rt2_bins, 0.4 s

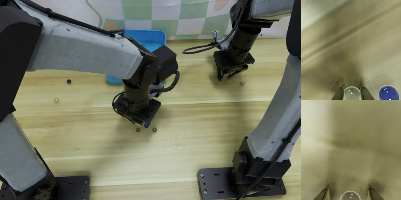R 327 -273 14, -1 1 -100, 22 -98 -1, 30. L 177 12 16, -1 1 -100, -51 -86 0, 13. Camera -87 6 548, 53 -5 -85, -6 -100 2

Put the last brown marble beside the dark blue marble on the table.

0 128 128 127 128 129 128 207 127 129 127 129 129 127 182
